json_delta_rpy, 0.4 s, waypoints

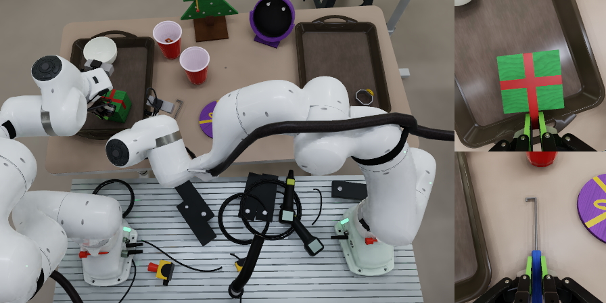R 305 201 17, 53 -22 -82, -37 -93 0, 14. L 341 390 85, 14 -4 -99, -28 -96 0, 12. Camera -223 25 1105, 38 -1 -93, -6 -100 -1

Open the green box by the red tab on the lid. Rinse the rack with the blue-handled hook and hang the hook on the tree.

{"right": {"position": {"x": 14.5, "y": -23.0, "z": 102.9}, "rotation": {"roll": 12.4, "pitch": 6.3, "yaw": -9.4}, "grip": 0.00}, "left": {"position": {"x": 25.7, "y": -7.6, "z": 32.7}, "rotation": {"roll": 6.6, "pitch": 21.5, "yaw": 1.6}, "grip": 0.00}}
